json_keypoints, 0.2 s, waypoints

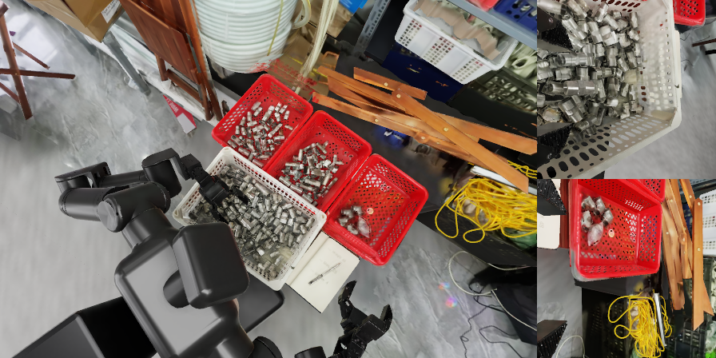R 382 -328 184, 80 23 -56, 29 -96 3, 82. L 181 113 124, 10 -70 -71, -99 -14 0, 51. Camera 198 -39 1254, 12 16 -98, 80 -60 0
{"right": {"points": [286.1, -355.1, 251.5, 366.7, -279.1, 182.6, 396.8, -376.9, 186.1]}, "left": {"points": [168.6, 196.7, 208.8, 145.7, 107.6, 123.9, 216.0, 117.8, 124.0]}}

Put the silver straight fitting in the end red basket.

{"left": {"points": [172.2, 166.2, 176.2, 150.7, 76.7, 91.5, 220.1, 87.3, 91.9]}}
